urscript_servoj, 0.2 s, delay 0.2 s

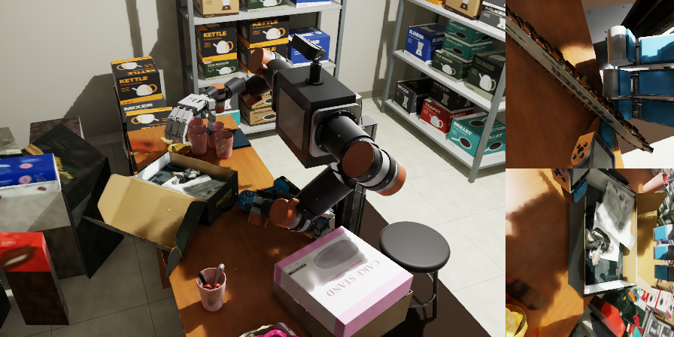R joints 119 -43 43 107 -41 0 -86, 393 -313 251, 5 15 -99, -98 -17 -7, 126, tips -101 -38 149, -153 -186 136, -125 -205 133, -97 -224 130. L joints -128 -104 -4 49 -95 -111 -56, 66 215 -4, 28 -7 -96, -92 -31 -25, 0, tips -99 79 126, -83 89 115, -49 88 91, -24 102 79. Camera 786 1472 1305, -28 -78 -56, -94 34 0
servoj([2.0770, -0.7488, 0.7509, 1.8616, -0.7187, -0.0021, -1.5053]) # right
rq_move(28) # right
set_thumb([-0.101, -0.038, 0.149]) # right
set_index([-0.153, -0.186, 0.136]) # right
set_middle([-0.125, -0.205, 0.133]) # right
set_ring([-0.097, -0.224, 0.130]) # right
servoj([-2.2314, -1.8125, -0.0764, 0.8614, -1.6572, -1.9359, -0.9739]) # left
rq_move(255) # left
set_thumb([-0.099, 0.079, 0.126]) # left
set_index([-0.083, 0.089, 0.115]) # left
set_middle([-0.049, 0.088, 0.091]) # left
set_ring([-0.024, 0.102, 0.079]) # left

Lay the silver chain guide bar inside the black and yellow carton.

rq_move(25) # right
set_thumb([-0.102, -0.037, 0.149]) # right
set_index([-0.152, -0.186, 0.136]) # right
set_middle([-0.124, -0.205, 0.133]) # right
servoj([-2.2384, -1.7810, -0.0968, 0.9257, -1.6807, -1.9291, -1.0324]) # left
set_thumb([-0.099, 0.078, 0.127]) # left
